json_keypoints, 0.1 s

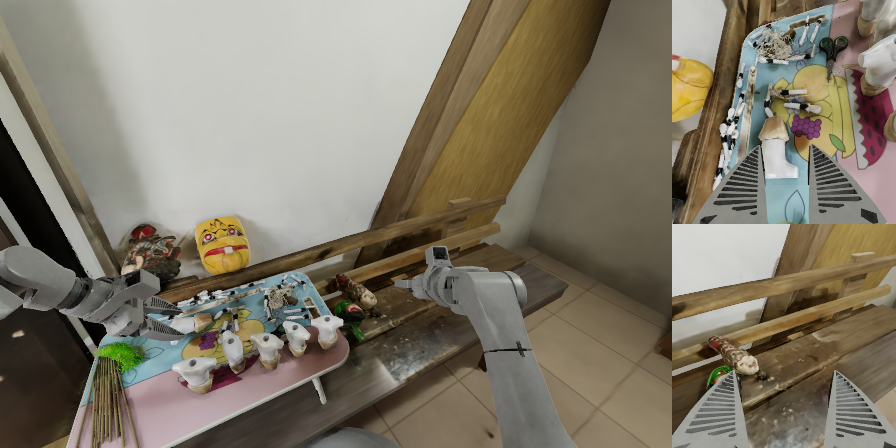R 508 -227 65, 76 0 -65, -1 -100 -1, 119. L 350 427 77, 43 -30 -85, -85 -45 -27, 60. Base. Camera -120 23 640, 87 0 -50, 0 -100 0
{"right": {"points": [417.0, -226.1, 143.5, 508.8, -157.3, 65.7, 507.2, -295.9, 64.7]}, "left": {"points": [297.8, 462.8, 179.3, 315.7, 408.4, 66.5, 383.7, 444.8, 88.2]}, "base": [0.0, 0.0, 0.000]}

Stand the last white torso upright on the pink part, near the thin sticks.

{"right": {"points": [416.9, -226.1, 143.7, 508.7, -157.3, 66.0, 507.1, -296.0, 64.9]}, "left": {"points": [316.2, 471.3, 174.0, 326.1, 418.9, 59.3, 396.1, 452.4, 77.9]}}
